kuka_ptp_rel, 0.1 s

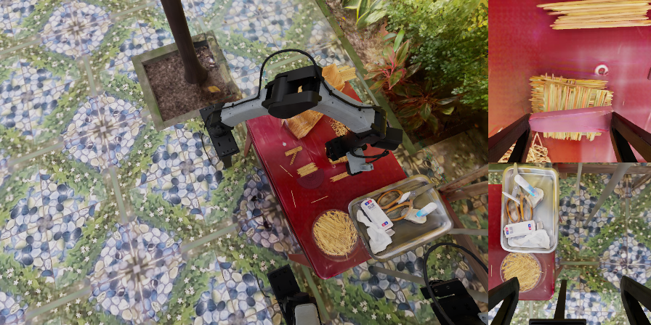R joints -12 78 98 -85 -5 -12, 276 -353 308, 44 0 -90, 1 -100 1, 98. L joints -34 131 104 -63 0 59, 361 66 26, -1 1 -100, -100 5 1, 74. Camera -49 -45 876, 10 23 -97, 92 -39 0

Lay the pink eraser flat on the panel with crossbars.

L: PTP_REL {A1 0.07, A2 -0.12, A3 -0.19, A4 0.16, A5 -0.01, A6 -0.05}
L: GRIP(70.6)
